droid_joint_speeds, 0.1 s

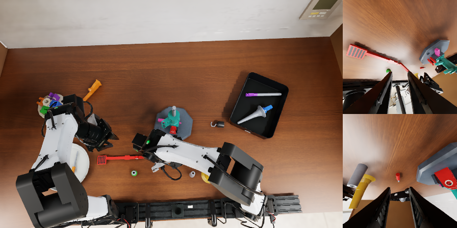R joints 60 116 80 -73 24 -48, 206 -27 66, 20 -44 -87, 93 37 3, 38. L joints 14 92 62 -68 25 -24, 246 233 107, -4 -45 -89, 63 -70 33, 32. Camera 30 31 903, 37 -2 -93, -5 -100 0

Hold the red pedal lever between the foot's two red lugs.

[0.00, -0.01, 0.00, 0.00, 0.00, -0.03, 0.60, 0.13, -0.22, -0.21, 0.04, -0.18, -1.01, 0.67]
